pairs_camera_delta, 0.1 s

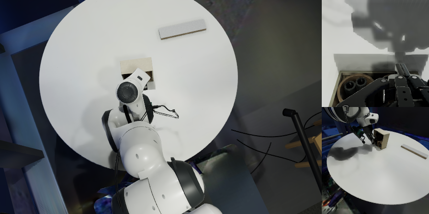R -123 -86 1244, -4 -12 99, -99 13 -3, 3. Camera 1212, 0 -25 -97

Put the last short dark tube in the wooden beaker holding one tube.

position x=+2 y=-9 z=+5 rotation rx=-0.6 ry=+0.1 rz=+0.1 grip=-1
